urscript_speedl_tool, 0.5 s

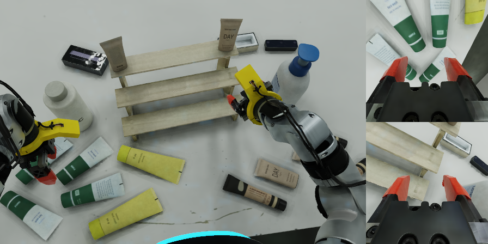R 126 536 320, -25 63 73, 82 -27 51, 49. L -261 548 150, 7 97 -24, 30 -25 -92, 56. Camera 639, 0 91 41, 100 0 0

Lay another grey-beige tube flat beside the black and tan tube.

speedl(in_tool([0.096, 0.018, 0.030, -0.51, 0.77, 0.58]), a=5) # right
rq_move(110) # right
speedl(in_tool([0.000, 0.000, 0.000, 0.00, 0.00, 0.00]), a=5) # left
rq_move(92) # left
